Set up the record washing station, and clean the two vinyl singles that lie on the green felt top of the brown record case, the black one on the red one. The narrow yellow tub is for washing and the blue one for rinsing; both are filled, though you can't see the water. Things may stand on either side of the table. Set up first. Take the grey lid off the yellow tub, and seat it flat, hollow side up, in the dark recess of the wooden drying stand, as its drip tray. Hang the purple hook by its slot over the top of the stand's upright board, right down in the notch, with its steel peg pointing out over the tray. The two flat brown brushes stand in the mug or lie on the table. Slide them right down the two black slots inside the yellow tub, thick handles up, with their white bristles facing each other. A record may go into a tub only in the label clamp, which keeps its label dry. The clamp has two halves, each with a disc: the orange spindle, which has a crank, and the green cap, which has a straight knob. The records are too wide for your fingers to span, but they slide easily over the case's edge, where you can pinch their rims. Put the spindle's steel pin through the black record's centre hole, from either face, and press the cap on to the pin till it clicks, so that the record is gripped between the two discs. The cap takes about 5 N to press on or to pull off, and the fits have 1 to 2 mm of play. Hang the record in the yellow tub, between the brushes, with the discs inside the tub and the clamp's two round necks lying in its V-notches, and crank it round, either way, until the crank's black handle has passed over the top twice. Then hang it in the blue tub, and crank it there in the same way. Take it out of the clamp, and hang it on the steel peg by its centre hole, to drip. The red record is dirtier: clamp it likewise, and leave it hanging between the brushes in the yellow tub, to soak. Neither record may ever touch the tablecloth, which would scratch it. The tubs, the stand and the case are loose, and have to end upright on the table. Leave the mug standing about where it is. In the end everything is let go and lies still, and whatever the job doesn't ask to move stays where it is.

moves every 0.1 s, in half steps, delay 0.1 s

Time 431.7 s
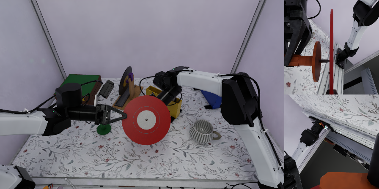C540 R494620355429540442568557455020 L481602345599515502512430430003

L501506506
L502504502
L502504502
L502504502
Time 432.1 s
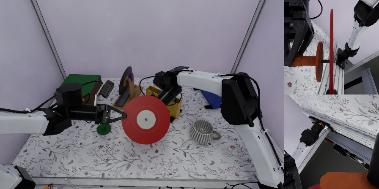C540 R494620355429540442568557455020 L481603346599515502512430430003

L502504502
L502504502
hold
hold
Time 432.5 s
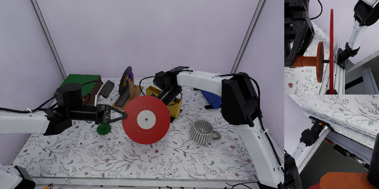C540 R494620355429540442568557455020 L481603346599515502512431429003

hold
hold
L500504504
L499508508
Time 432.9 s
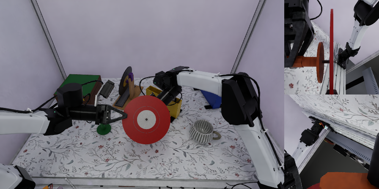C540 R494620355429540442568557455020 L481603346599515502511431428003

L499510510
L498512514
L498514514
L498514514
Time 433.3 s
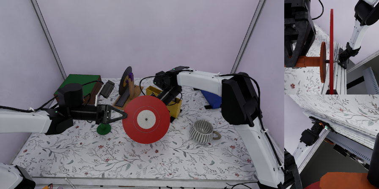C540 R494620355429540442568557455020 L481604347599514502511431428003

L499508508500500500531
L500504504502500500531
L500500500500500500526
hold
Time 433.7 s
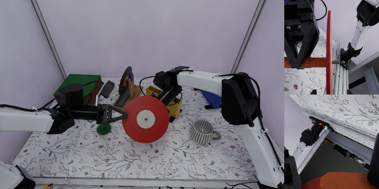C540 R494620355429540442568557455020 L481605349599514502511432427032

L498506500
L498506500
L498506500
L498508496496502504500
L499512492494504503500
L475508493493504505500
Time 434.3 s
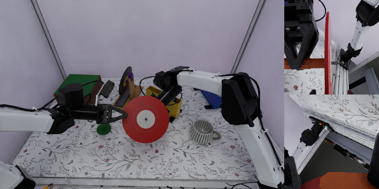C540 R494620355429540442568557455020 L481605349599513502510433427033

L450506494495504506500
L427514504497496512500
L417514507500490516500
L418542517506482537509
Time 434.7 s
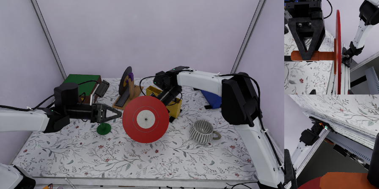C540 R494620355429540442568557455020 L474606351599516504514432428033

L418574529510472557509
L410602530511470580511
L397604535517470595505
L400590543518484605507
